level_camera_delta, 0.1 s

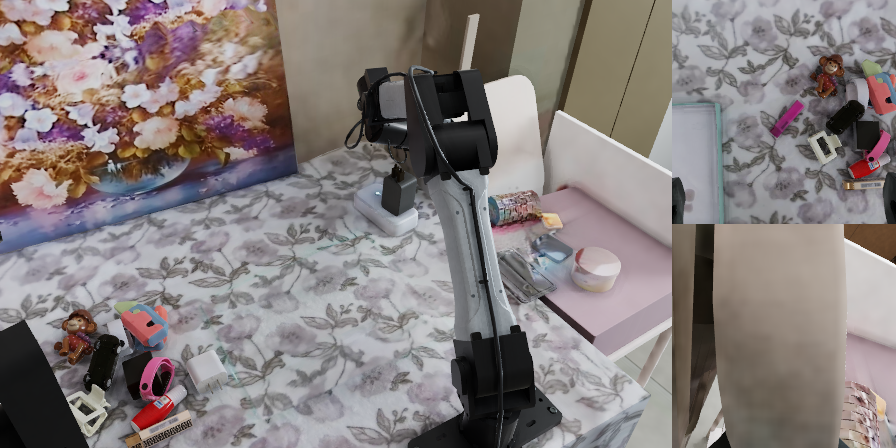R 227 600 966, 86 37 36, 50 -42 -76, 20. L -389 396 431, -23 88 41, 88 1 48, 98. Camera 706, 0 64 77, 100 0 0

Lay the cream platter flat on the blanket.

R497451498507499506480
